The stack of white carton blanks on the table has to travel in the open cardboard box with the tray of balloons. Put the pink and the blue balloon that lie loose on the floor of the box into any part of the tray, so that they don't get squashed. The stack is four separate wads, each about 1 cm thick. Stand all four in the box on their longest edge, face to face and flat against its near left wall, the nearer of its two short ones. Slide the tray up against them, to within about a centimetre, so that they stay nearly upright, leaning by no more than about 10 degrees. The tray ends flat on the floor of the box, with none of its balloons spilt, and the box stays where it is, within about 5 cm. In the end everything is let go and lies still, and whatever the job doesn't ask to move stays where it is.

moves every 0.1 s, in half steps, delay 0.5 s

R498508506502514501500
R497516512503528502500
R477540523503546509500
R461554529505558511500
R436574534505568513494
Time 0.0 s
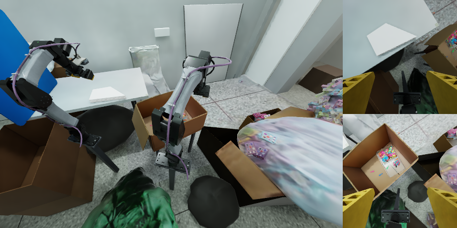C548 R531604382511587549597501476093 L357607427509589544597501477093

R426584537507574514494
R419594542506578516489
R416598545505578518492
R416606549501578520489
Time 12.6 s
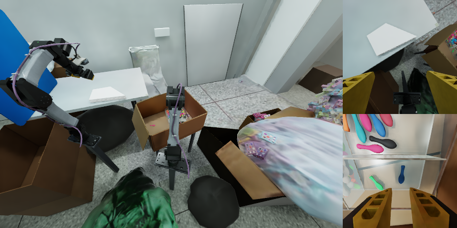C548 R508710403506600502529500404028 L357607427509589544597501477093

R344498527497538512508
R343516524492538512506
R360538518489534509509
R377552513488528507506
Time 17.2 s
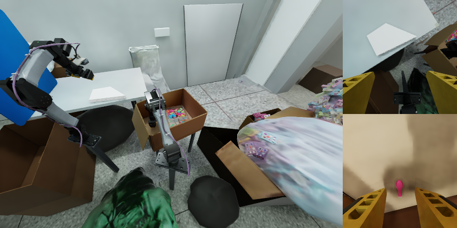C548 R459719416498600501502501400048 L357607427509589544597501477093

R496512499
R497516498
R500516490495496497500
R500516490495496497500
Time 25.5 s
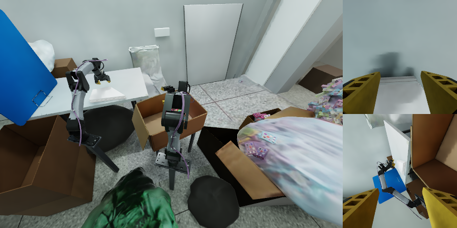C548 R482632416425531558509592463078 L336664501491593537595497531072

R485456473525484502500 L495508497
R486458474523484501500 L498506499
R488460475521486502500
R489458478519486501500 L503494502
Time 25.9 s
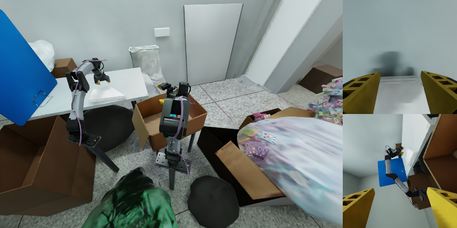C548 R478623408415515551508598484092 L335665500490593535595498532072

R489464481516488501500 L502494501
R493476486512492501500 L502494501
R496488492507494500500 L502494501
R499496497 L502494501
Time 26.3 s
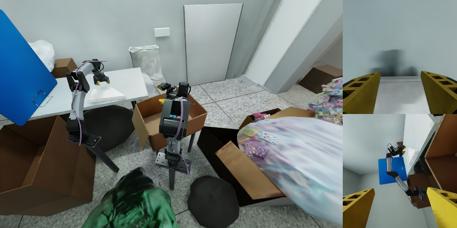C548 R477622407414513550508599487092 L334667499489594533594500533072

L502494501
L502494501
R501502503 L502494501
R501502503 L502496501
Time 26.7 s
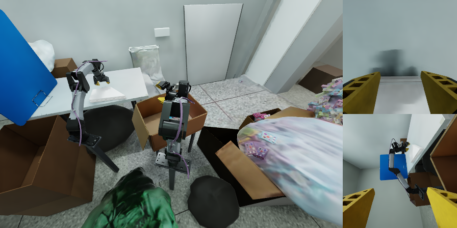C548 R476617405412509546508600496092 L334667499489594533594500533071

L502496501
L502496501
R501502503 L502492504
L501490506
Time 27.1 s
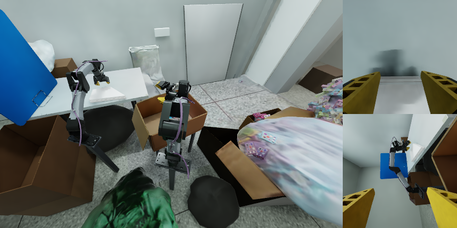C548 R476617404411509545508600497092 L334667499489594533594500533071

L501490506
L501490506
L501490506
L501490506
L501490506
